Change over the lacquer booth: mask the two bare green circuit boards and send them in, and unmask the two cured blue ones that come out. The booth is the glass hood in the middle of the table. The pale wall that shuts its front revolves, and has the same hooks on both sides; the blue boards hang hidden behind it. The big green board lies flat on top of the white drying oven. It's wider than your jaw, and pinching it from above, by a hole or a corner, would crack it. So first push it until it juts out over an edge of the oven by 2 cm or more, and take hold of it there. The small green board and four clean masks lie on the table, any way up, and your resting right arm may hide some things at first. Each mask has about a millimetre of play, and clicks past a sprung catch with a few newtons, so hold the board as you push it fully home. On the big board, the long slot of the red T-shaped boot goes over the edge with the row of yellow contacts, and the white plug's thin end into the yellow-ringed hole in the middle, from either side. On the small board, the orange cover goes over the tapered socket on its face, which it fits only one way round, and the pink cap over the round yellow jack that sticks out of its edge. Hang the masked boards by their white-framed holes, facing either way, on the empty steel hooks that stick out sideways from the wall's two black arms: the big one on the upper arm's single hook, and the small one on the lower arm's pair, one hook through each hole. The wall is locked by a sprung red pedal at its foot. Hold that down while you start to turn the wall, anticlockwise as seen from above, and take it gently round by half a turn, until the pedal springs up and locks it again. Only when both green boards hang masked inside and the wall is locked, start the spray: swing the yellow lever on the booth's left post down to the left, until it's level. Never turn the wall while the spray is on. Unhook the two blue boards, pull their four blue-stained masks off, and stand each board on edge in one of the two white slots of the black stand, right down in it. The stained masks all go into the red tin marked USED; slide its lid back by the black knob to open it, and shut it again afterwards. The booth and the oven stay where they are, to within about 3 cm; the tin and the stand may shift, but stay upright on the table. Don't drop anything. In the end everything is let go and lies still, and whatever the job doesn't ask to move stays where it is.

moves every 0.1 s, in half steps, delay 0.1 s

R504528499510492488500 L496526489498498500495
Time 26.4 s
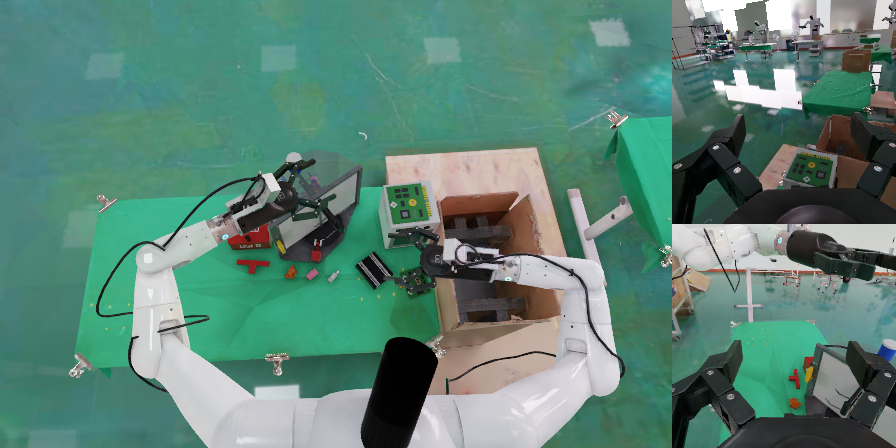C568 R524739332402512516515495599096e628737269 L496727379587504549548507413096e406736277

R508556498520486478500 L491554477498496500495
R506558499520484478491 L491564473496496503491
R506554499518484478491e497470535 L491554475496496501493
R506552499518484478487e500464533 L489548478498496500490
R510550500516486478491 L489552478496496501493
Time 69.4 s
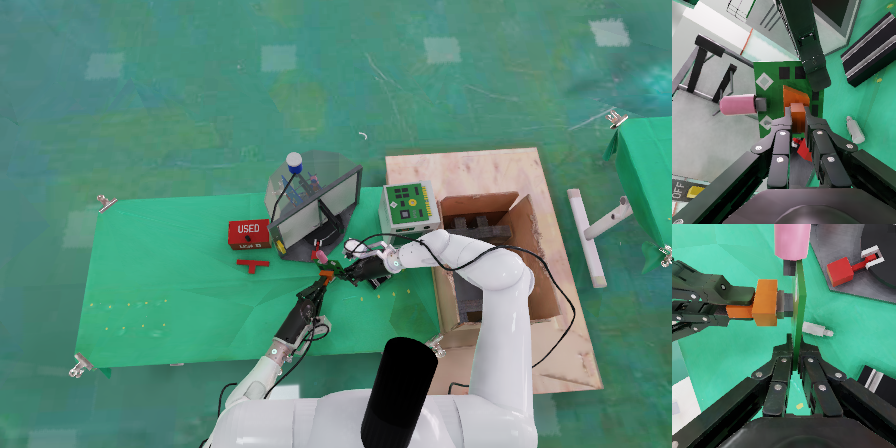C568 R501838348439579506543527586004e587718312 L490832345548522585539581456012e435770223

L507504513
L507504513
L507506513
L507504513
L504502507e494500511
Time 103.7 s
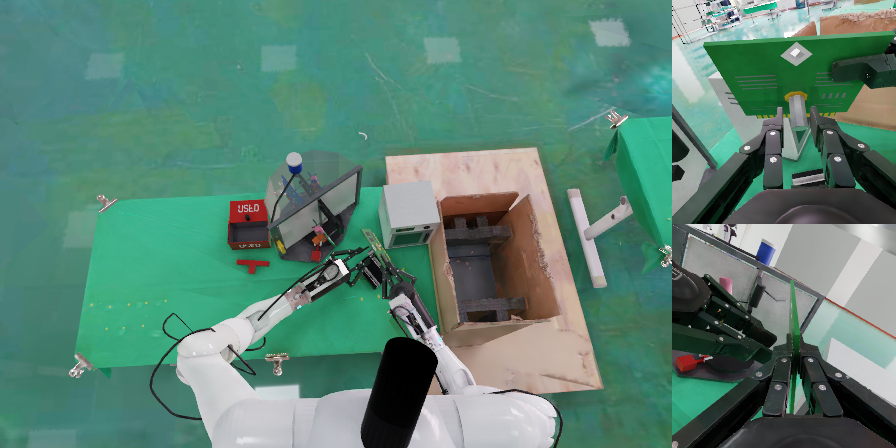C568 R531804352454498589580457541004e607766242 L522815359581520556553519417026e419752276

L460504471
R486500493491496514497 L453520487491494506500
R471502485483490526497 L445536503484488511500
R462502481479486527497 L442538514482486512500
R464500481479486527497 L442534518482486512500
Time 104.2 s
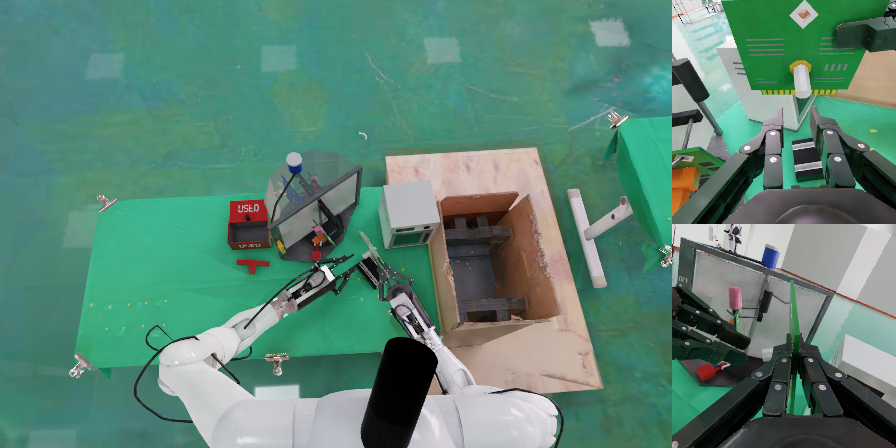C568 R526804350449500586583474549004e608766244 L510821356576530558557515419026e412748272

R466500480479488527497 L444534515482486512505
R464502481478488525497 L442534514484486511505
R460500483479486527497 L441536512484484513500
R460498485479486527497 L441536512484482513500
R457498490481488526497 L445536509484482509500
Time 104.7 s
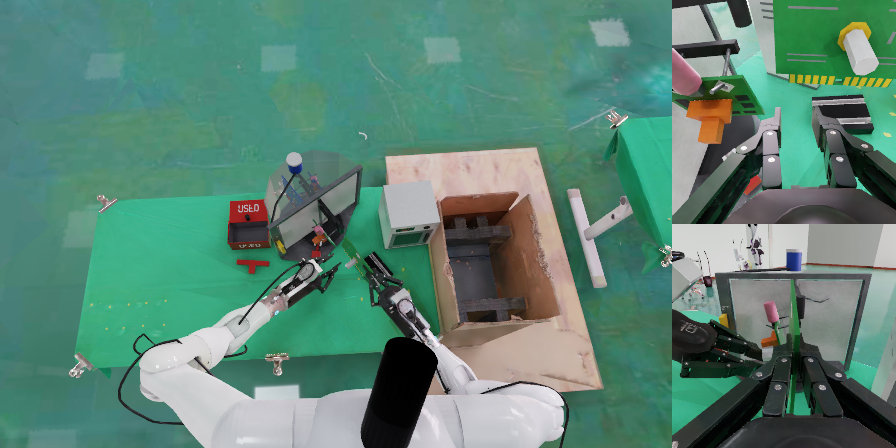C568 R517804346440502580580507560004e611763248 L496830359563547562566510426031e406743268

R454496495481488526497 L444538507485484509500
R447494500479488527497 L446538507487484509505
R446492505479490527497 L444540507487482509505
R448494504482490524497 L444540505487482507500
R452494505484492522497 L446538505487482505500
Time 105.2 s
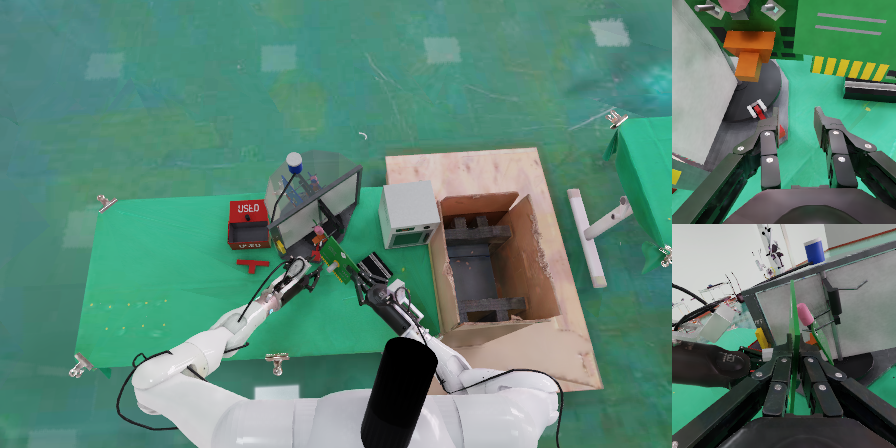C568 R505804346432502573568538562004e609764255 L481840361549559565576507436035e404745262

R460494504487492517497 L446536507485484505500
R466494503489494514497 L448534506485484505500
R474496503490496512497 L445528509483482505505e516528478
R476496501492496512497 L446528505481482506505
R480498502493496507497 L444524505479482506500
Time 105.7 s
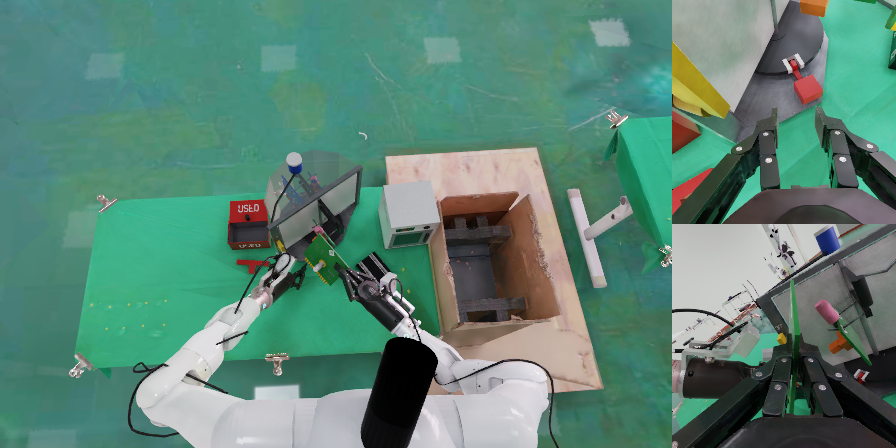C568 R498803347429500570560553560004e605765260 L466849363536570562585502448039e406749258

R480496502493496507497 L440520504479482506500
R482496502493496507497 L438512506479482506500
R484498499495496507497 L438508506476482505500
R484498501495498507497 L433506503474480505500
R482496500495498507497 L433506501474478505500
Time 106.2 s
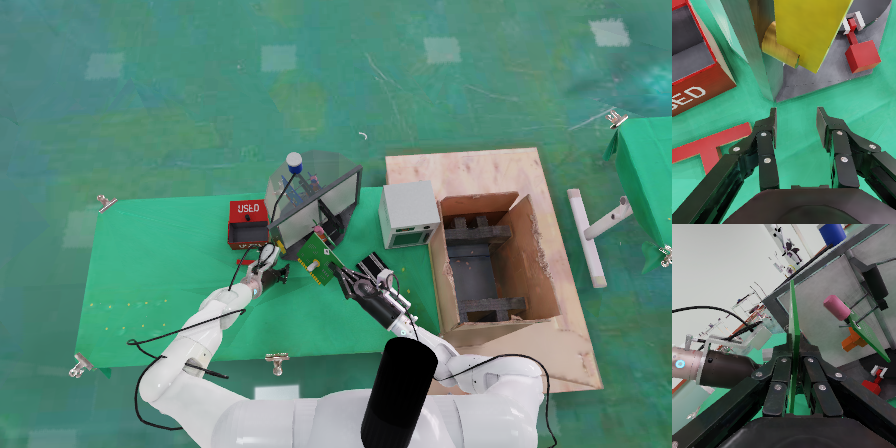C568 R494802348427499569554560558004e603765263 L449853363522584550593497464039e408748264

R488496500 L438508498477480507500
R496498499 L445506499479482506500
L455504497483484505500
L461502498485486505500
L467502498487490505500
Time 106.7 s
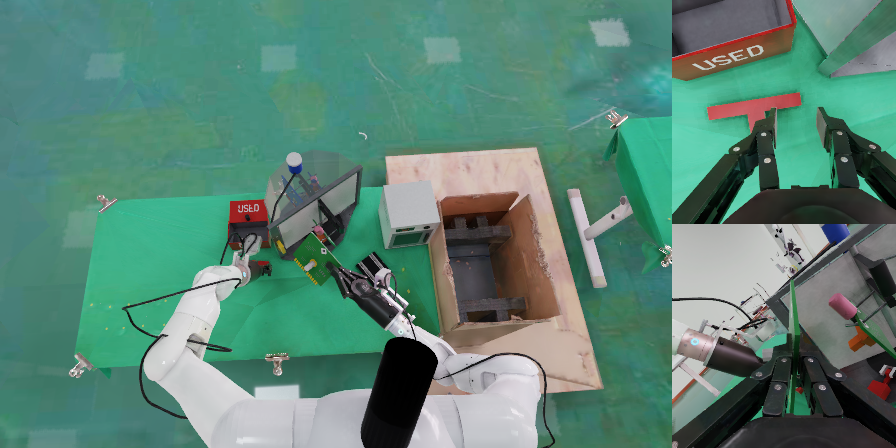C568 R492802348427499568553562558004e602766263 L435855362511592537598497480039e410744274

L474500501491490504500
L482502500492492502500
L483502497492494502500
L485500499494494501500
L490500500495496503500
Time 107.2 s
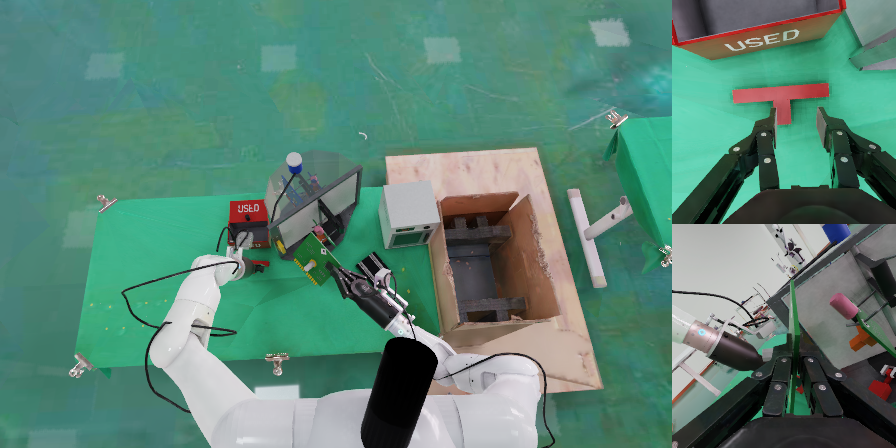C568 R492802348427498568553562558004e602766263 L428855361505595530599498489039e413742281

L490500500495496503500
L490498502
L488500500496496501500
L487500498494494501500
L496498503
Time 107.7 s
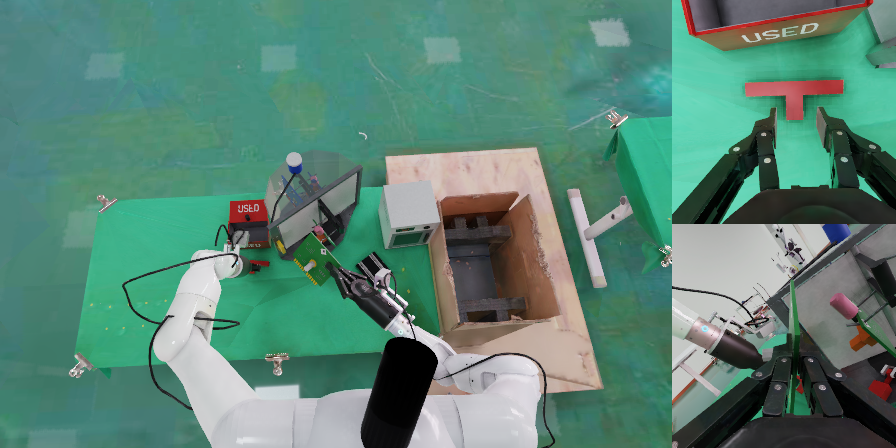C568 R492802347427498568553562558004e602766263 L424856361502597526600500493039e415741284

hold
hold
hold
L502510502
L502522502
L504526501
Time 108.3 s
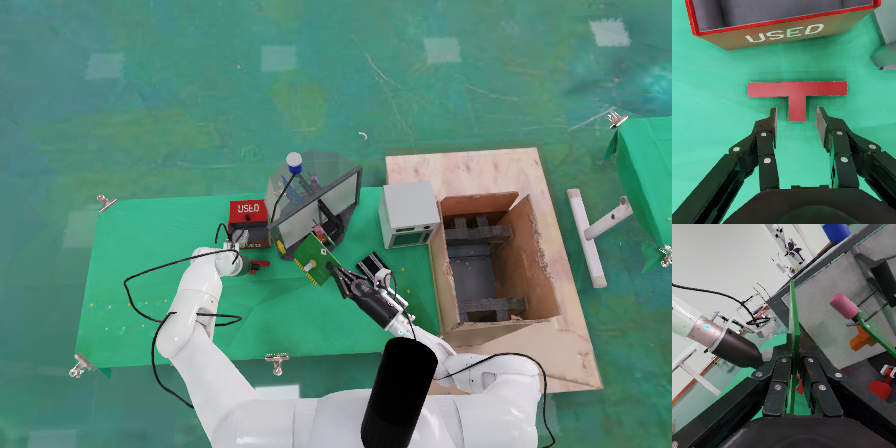C568 R492802347427498568553562558004e602766263 L424857362502597525600500493039e417741286

L504524499
L504518499
L502516500500502500500
L502516500
L502514500
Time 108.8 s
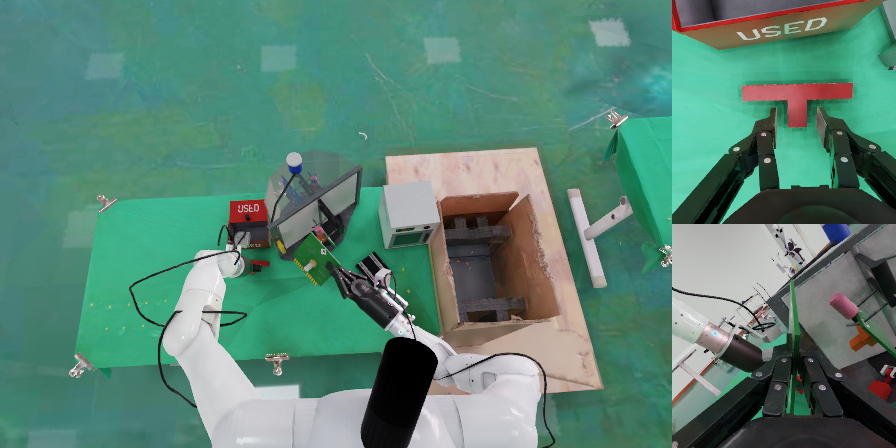C568 R492802347427499568553562558004e602766263 L424862362502597525600500492039e419743287

L502514502
L502514502
L502512502
L502512502
L502508502500500500461
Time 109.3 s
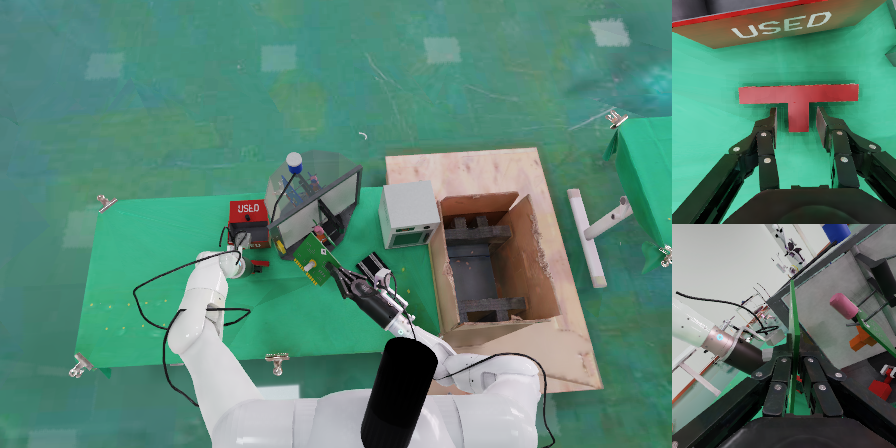C568 R492802347427499568553562558004e602766263 L424865362502597525600500492039e421744287

L504504501500500500461
L502500502502500500473
L500500500502500500481
L496500499500500500481
L496500501500498500481
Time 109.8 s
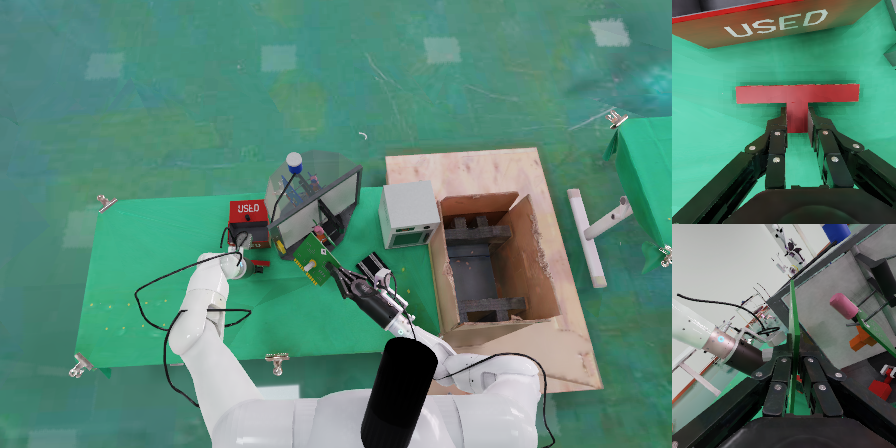C568 R492802347427499568553562558004e602766263 L424866362502597526600500492020e421744287

hold
hold
hold
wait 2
L501470496
L502438491502502500490
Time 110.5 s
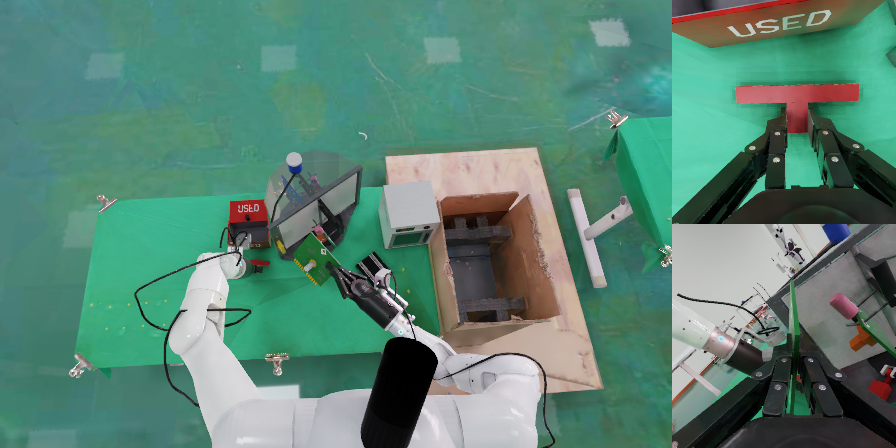C568 R492802347427499568553562558004e602766263 L426863362503597526600499493020e418744284

L509442486511514494490
L521462482520522488490
L529476474522522486490
L535474481524522485490
L539474480526522485490
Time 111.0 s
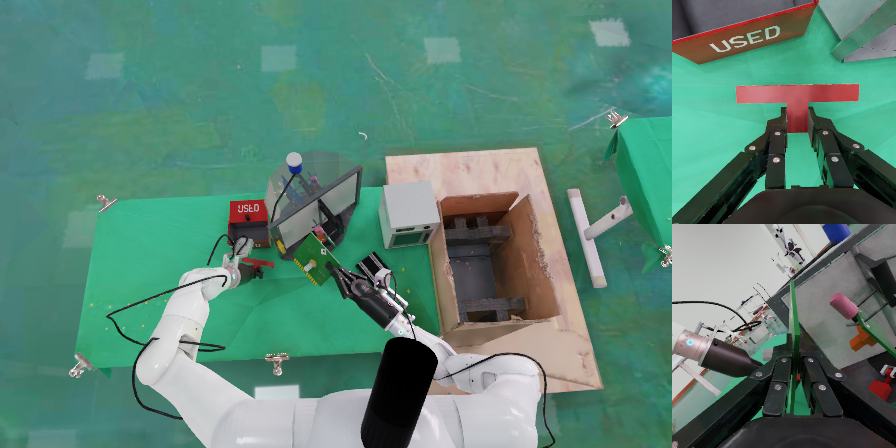C568 R492802347427499568553562558004e602766263 L433852358518590539596492474020e405742268

L538474478526522485490
L542472475526522487490
L544468477528520486490
L548468474528518486490
L548468474526516487490
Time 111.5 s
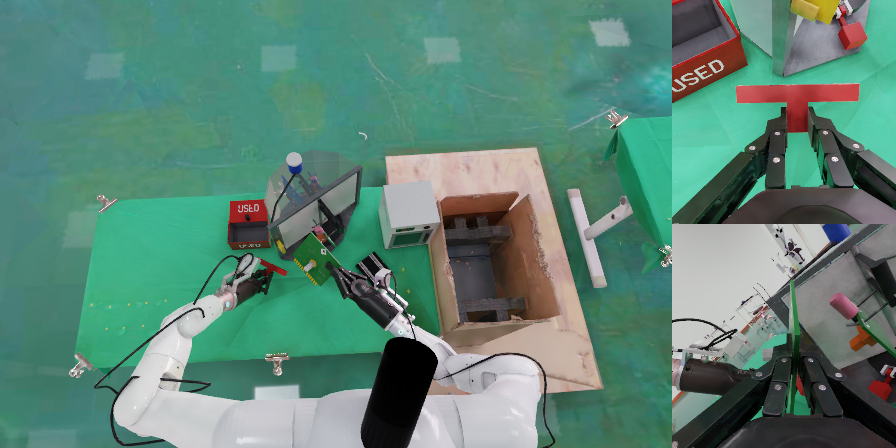C568 R492802347427499568553562558004e602766263 L445845352538575554586492450020e400744248

L552468473526516487490
L555468471527516484490
L555470469526514487490
L551470471522512488490
L542474477520512490490
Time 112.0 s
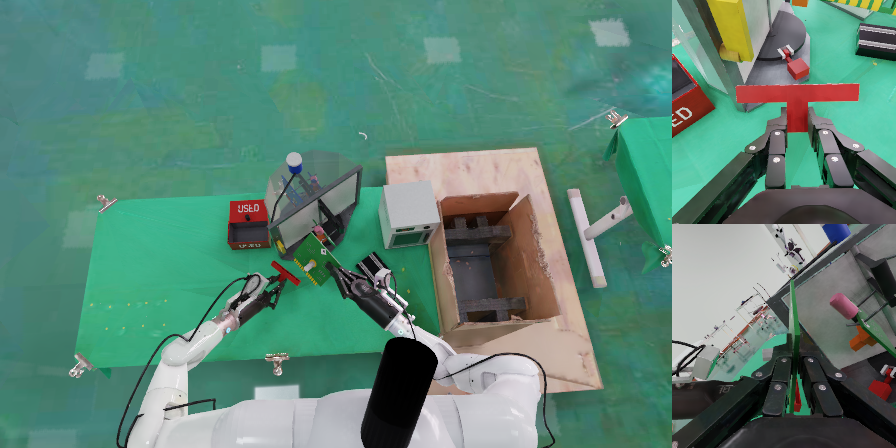C568 R492802347427498568553562558004e602766263 L458837345553556563576500435020e406752234

L535480481516510491490
L529482484513508493490
L526484487511506494490
L522486489511506496490
L523486491509506496490
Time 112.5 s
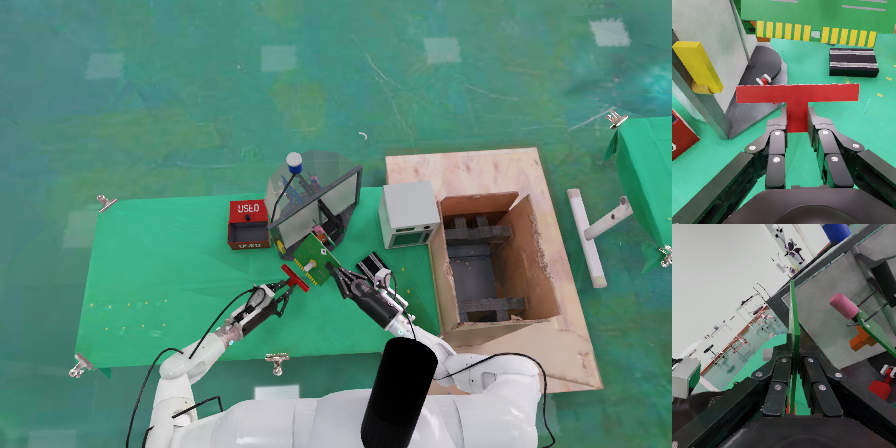C568 R492802347427498568553562558004e602766263 L465832341561545565571506430020e412757230

L520480500505502497490
L520474506504500497490
L513482506
L502496502
hold
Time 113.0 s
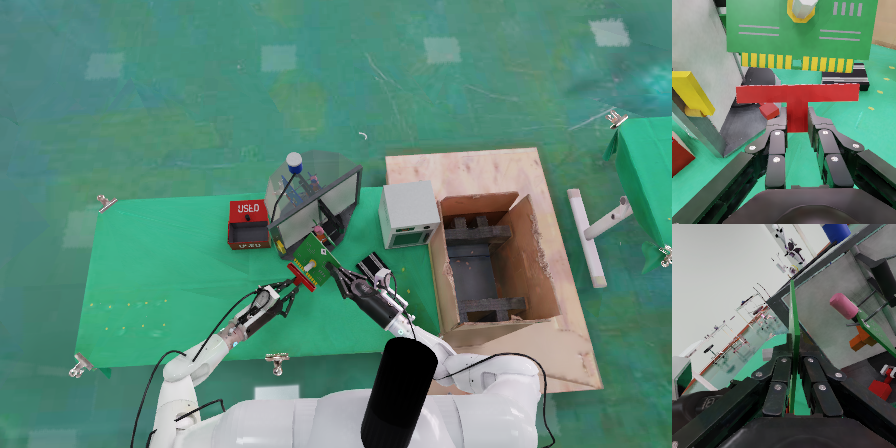C568 R492802347427498568553562558004e602766263 L469828341562542566570507429020e413758229

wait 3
L504496499498500502490
L510492500495500505490
L510492500
L506494501
L506496501
